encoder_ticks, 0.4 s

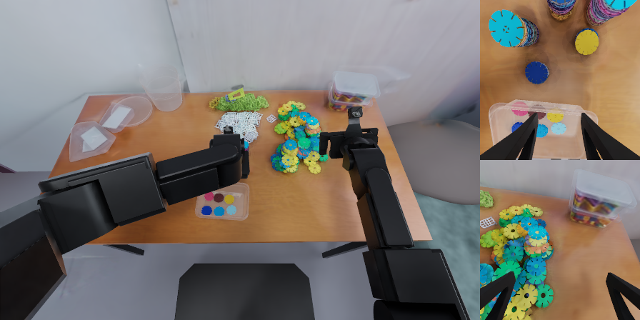R joints -5 9 0 -87 1 0 34, 605 -277 130, 85 -10 -52, -2 -99 17, 99. L joints 38 -14 -76 86 56 70 -69, 494 50 78, 9 0 -100, 4 -100 1, 46. Torso joints 16. Base. Camera 219 25 641, 50 0 -87, 0 -100 0
1990,2152,2049,1063,2056,2047,2432,99,2479,1887,1180,3030,2682,2843,1268,46,16,0,0,2048

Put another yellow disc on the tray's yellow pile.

1990,2152,2049,1063,2056,2047,2432,99,2505,1972,1227,2875,2703,2817,1299,48,16,0,0,2048
